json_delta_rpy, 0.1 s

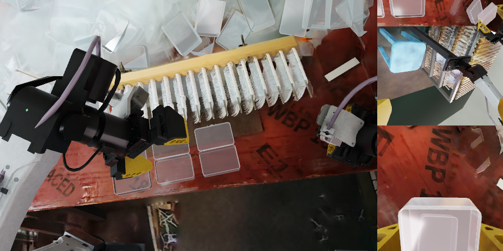R 269 -212 97, 42 36 -83, 88 -39 28, 58. L 178 122 272, -5 -65 -75, 31 -73 61, 94. Camera -4 -4 933, 32 12 -94, 4 -99 -12

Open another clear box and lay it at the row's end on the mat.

{"right": {"position": {"x": -6.8, "y": 17.5, "z": 9.2}, "rotation": {"roll": 5.7, "pitch": -4.2, "yaw": 0.6}, "grip": 0.48}, "left": {"position": {"x": 6.9, "y": -5.6, "z": 2.8}, "rotation": {"roll": -1.2, "pitch": 3.8, "yaw": 1.8}}}
